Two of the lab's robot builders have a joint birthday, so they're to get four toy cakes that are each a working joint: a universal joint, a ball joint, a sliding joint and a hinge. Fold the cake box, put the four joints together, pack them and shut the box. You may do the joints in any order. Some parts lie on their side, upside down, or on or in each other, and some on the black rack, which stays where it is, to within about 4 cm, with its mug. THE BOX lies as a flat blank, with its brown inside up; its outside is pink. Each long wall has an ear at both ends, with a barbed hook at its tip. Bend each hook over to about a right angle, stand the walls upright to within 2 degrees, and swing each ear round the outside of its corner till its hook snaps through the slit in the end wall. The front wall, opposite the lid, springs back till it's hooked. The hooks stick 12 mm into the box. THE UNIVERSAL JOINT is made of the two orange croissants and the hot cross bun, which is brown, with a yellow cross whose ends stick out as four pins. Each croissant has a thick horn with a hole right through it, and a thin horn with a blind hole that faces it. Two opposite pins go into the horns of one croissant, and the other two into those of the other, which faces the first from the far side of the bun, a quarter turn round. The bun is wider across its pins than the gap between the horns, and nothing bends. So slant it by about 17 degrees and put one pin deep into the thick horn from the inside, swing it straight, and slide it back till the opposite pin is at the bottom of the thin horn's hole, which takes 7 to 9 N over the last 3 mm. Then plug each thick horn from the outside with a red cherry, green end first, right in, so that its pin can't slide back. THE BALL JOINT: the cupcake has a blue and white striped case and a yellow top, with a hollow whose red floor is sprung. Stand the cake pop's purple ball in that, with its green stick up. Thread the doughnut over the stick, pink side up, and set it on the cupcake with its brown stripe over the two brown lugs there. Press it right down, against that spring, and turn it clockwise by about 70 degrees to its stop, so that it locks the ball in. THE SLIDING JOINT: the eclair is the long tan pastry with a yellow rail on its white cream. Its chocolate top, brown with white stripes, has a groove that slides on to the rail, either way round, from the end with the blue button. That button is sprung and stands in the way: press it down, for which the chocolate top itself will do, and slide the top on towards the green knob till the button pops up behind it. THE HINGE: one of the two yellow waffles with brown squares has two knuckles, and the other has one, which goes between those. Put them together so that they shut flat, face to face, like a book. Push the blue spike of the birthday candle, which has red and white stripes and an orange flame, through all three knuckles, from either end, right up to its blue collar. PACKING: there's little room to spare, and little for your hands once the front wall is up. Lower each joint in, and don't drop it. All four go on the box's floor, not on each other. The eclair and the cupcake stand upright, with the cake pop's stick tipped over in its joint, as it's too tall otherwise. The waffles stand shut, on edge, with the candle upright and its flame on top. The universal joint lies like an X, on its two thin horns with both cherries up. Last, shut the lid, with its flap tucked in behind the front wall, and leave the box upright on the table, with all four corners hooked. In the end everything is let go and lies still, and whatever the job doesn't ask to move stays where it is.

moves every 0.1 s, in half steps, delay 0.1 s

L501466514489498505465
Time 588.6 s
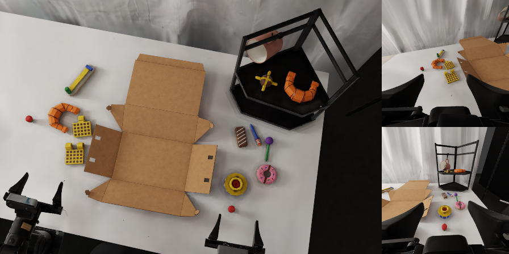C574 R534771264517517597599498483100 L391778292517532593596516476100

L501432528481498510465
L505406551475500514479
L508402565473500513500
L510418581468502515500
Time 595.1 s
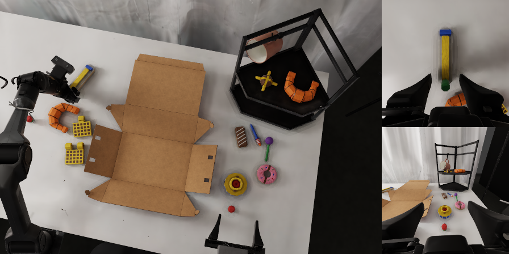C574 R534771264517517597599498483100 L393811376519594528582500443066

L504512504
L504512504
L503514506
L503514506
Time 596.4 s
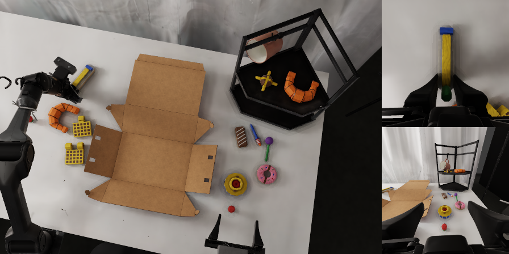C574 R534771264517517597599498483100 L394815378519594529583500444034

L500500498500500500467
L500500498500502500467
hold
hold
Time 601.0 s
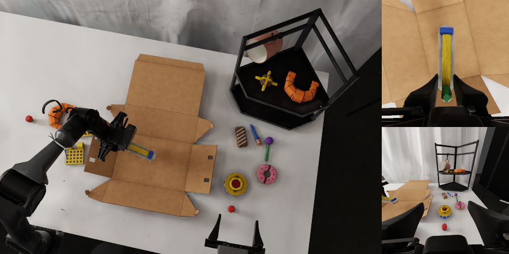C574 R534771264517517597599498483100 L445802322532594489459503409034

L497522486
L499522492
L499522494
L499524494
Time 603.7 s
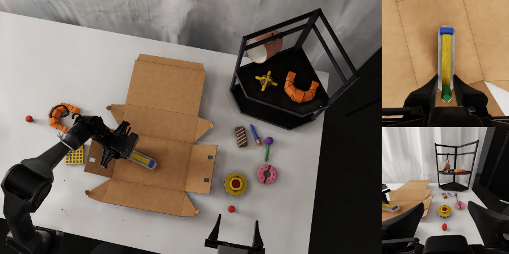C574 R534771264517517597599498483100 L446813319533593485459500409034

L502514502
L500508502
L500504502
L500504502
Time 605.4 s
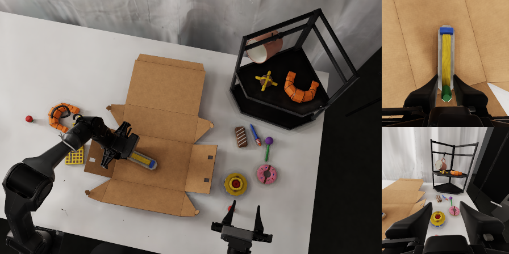C574 R541766275524522595597488478063 L446814319533593485458500409034

R522482560497498488500
R522488566499494488500
R521498572497492492500
R517502570497492494500
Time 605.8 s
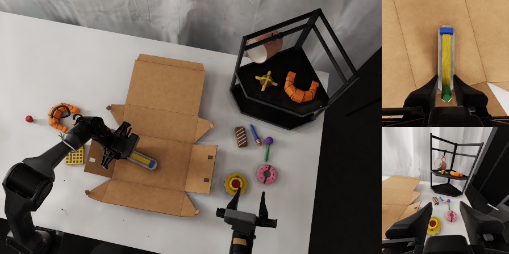C574 R545766285524526594596480481063 L446814319533593485458500409034

R515510572498490496500
R517518574498490498500
R517522572498490498500
R513530570498486498500
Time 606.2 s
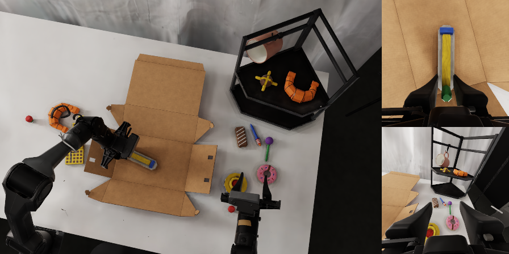C574 R547771297519530593597480487063 L446814319533593485458500409034

R513542570498486500500
R512542567500486502500
R510550563499484506500
R508556559501484508500
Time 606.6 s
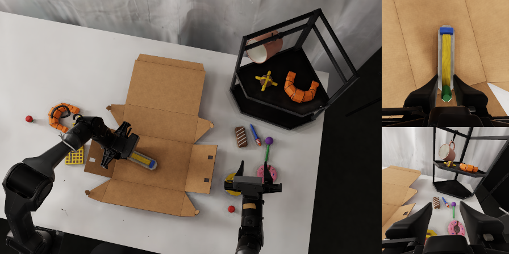C574 R549780307512534593598482494063 L446814319533593485458500409034

R507560557501484510500
R504540541501488508500
R502542536503490510500
R500552536503488512500
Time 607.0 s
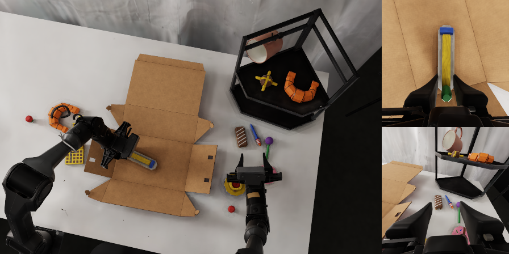C574 R549790314503536593599486502063 L446814319533593485458500409034

R498562538503486514500
R499548530503490512500
R493538527503490510500
R492530525505490509500
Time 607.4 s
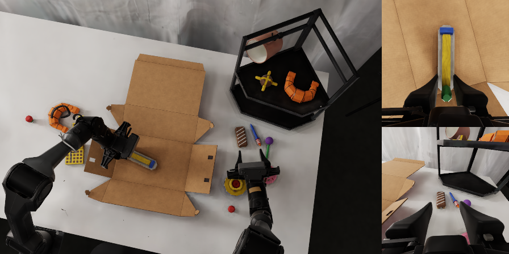C574 R549801319495537593599493508063 L446814319533593485458500409034

R492528523505492509500
R490524519505492507500
R492518515503494506500
R492512515504494504500
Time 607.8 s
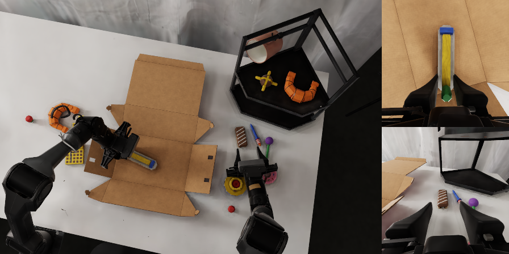C574 R548806322490537593599497511063 L446814319533593485458500409034

R491510513504494504500
R491510513504494504500
R491510511504494504500
R491510511504494504500
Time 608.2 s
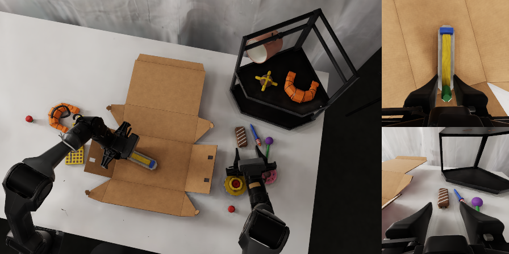C574 R547809323488536592599499513063 L446814319533593485458500409034

R493506509504496504500
R493500507504496504500
R495496506
R495494506
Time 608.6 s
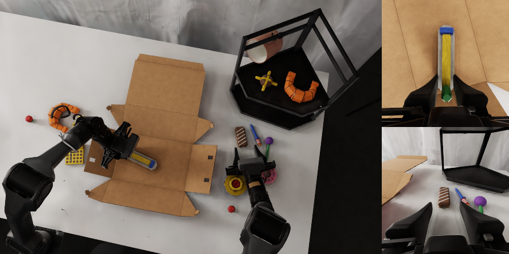C574 R546810324486536592599500515063 L446814319533593485458500409034

R496496504
R496496504
R496496504
R496496504
R496496504
R496496504
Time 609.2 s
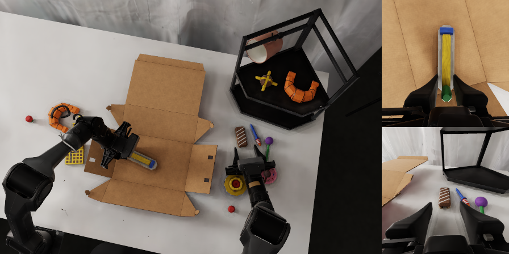C574 R546810324486536592599500515063 L446814319533593485458500409034

R498496504
hold
hold
hold
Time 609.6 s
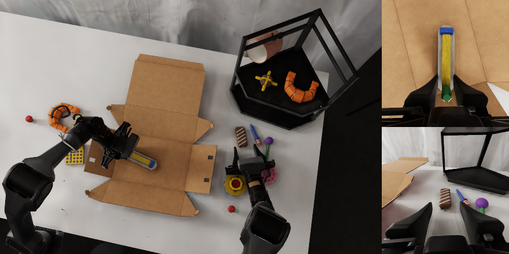C574 R546809325485535593599501516063 L446814319533593485458500409034

hold
R496504518500502500500
R493508531502504500500
R490512539
R497512530500508500500
R502510524498506500500
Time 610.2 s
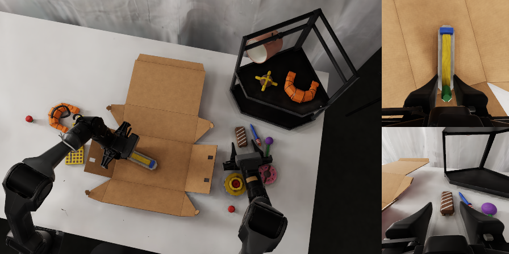C574 R544810330485533593599501516063 L446814319533593485458500409034

R504510520496506500500
R504512518
R505512511
R505512511
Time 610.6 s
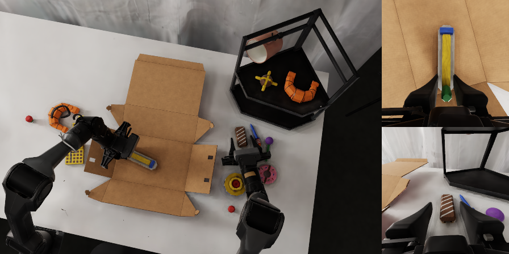C574 R543811333486533593599501514063 L446814319533593485458500409034

R505512513
R505512515
R505512513
R505510509
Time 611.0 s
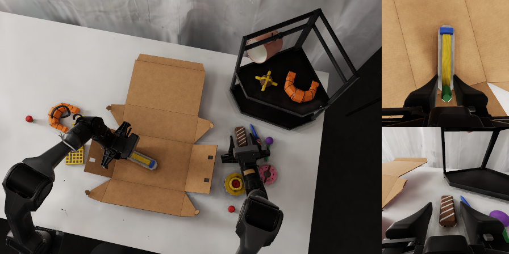C574 R543812335486533593599501514063 L446814319533593485458500409034

R506508503
R506506501
R506506499
R506506499
R506506501
R506506501
R506506499
R506506499
R506506499
R506506499
R506506499
R506506499
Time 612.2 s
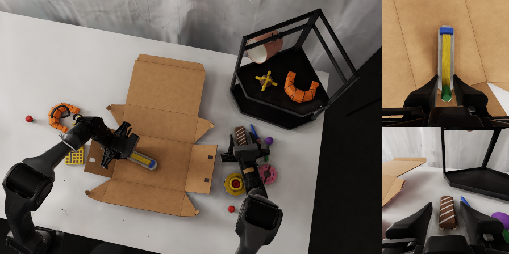C574 R543812336486533593599501514063 L446814319533593485458500409034

R504504498
hold
hold
hold
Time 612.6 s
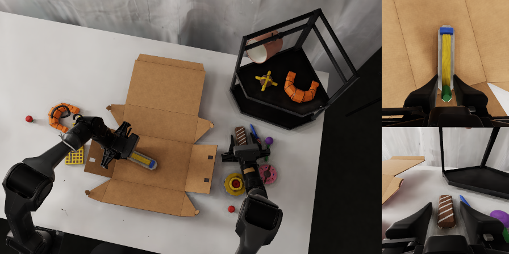C574 R544813336488535593599501513063 L446814319533593485458500409034

hold
R500500500500500500460
R500500500502500500460
R500500500502500500460
R500500500500500500468
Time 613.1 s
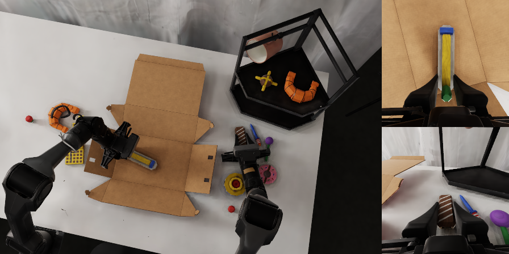C574 R544813336488535593599501513032 L446814319533593485458500409034

R500498500502498500468
R500500500502500500468
hold
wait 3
R498470500
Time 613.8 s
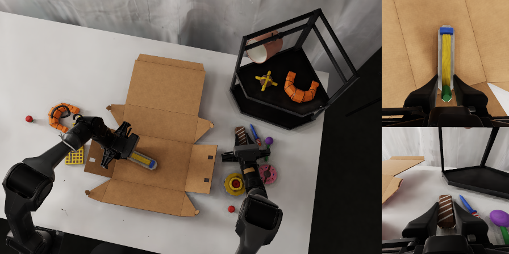C574 R544813336488534593599501513032 L446814319533593485458500409034

R498440498
R484404502508492497490
R465384507515486493490
R441404502515478491490
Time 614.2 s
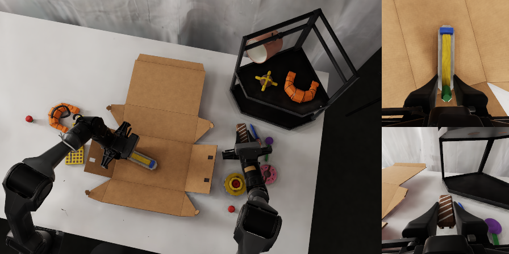C574 R543801337486530594599499514032 L446814319533593485458500409034

R426430499513474493490
R416448494509470493490
R438466494504478496490
R435470488504476496490
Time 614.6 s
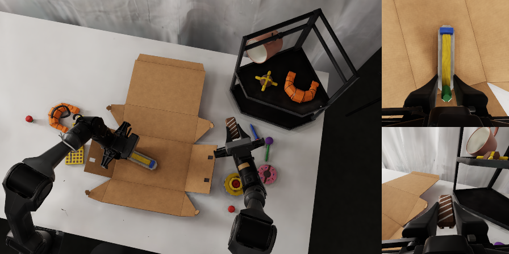C574 R531792337474525593596495528032 L446814319533593485458500409034

R427472485504474496490
R415472482506468497490
R433476485504476496490
R434478479504474498490
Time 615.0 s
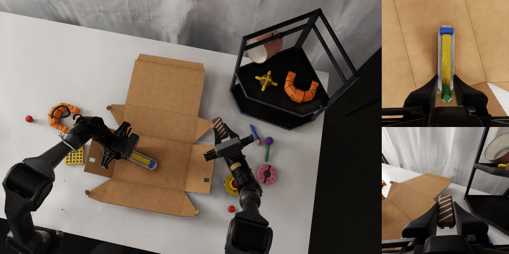C574 R520789336461524589591493541032 L446814319533593485458500409034

R426478475504472498490
R415478470504468496490
R409482463502466496490
R410484459502464496490
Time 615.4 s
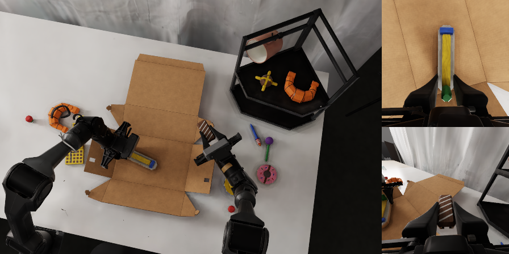C574 R508787332449524582583491554032 L446814319533593485458500409034

R412488457500464498490
R414490453500464498490
R416494450500464498490
R421494448500466496490
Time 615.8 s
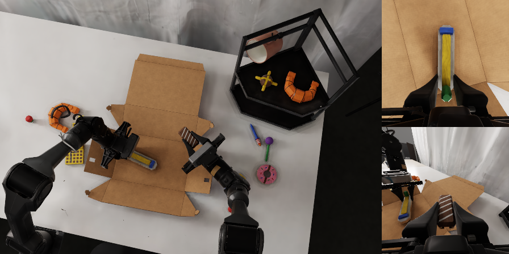C574 R494787326434525571571490570033 L446814319533593485458500409034

R423500442496466496490
R426506439494466497490
R430510439494466497490
R438524438490468497490
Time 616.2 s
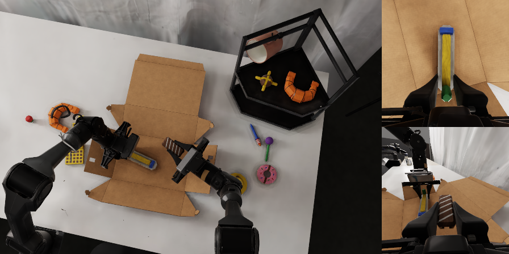C574 R482788317423528557557491582033 L446814319533593485458500409034

R449536441486472499490
R459542446484478498490
R468540453486482499490
R479538468490488499490
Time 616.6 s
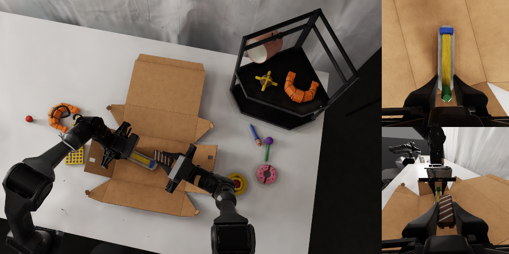C574 R475793309417532545546496589033 L446814319533593485458500409034

R490536481492492499490
R495532487496496500490
R497526490
R497522492
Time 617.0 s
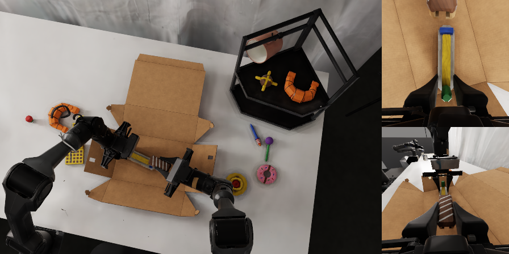C574 R474799307415534541544500590033 L446814319533593485458500409034

R499518494500498500490
R499518494
R499518494
R498514496498500500490
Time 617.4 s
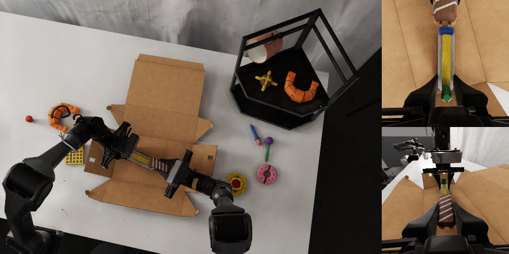C574 R473802307415534541543500590033 L446814319533593485458500409034

R498508496
R498502496
R500502496
R500502496
R500502496
R500502496
R500502496
hold
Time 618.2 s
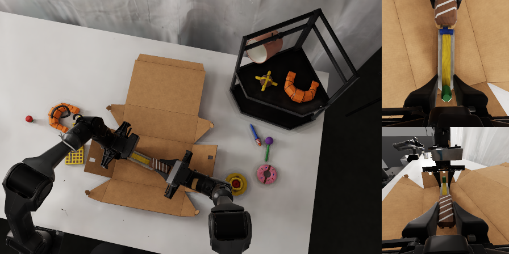C574 R473803307415535540543500590033 L446814319533593485458500409034

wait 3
R498506500500498496490
R498512498499496494490
R498516498497494490490
R500514500497496490490
R500510502499498494490
